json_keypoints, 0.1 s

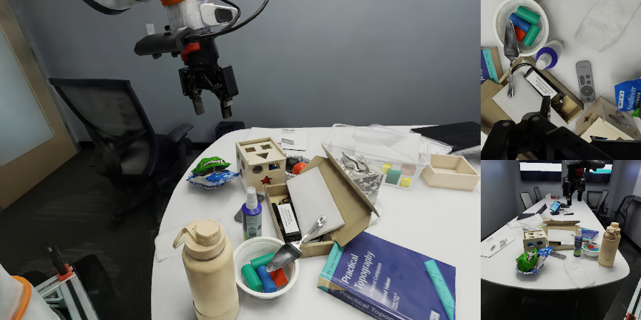R 439 91 360, 3 -13 -99, -5 99 -13, 88. Camera 122 -326 565, 58 62 -53, 71 -70 -5
{"arm": {"points": [434.9, 106.3, 478.9, 441.6, 37.3, 367.1, 435.6, 144.0, 352.9]}}

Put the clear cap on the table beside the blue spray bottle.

{"arm": {"points": [433.3, 101.5, 474.2, 439.1, 32.4, 362.4, 436.8, 139.2, 348.2]}}
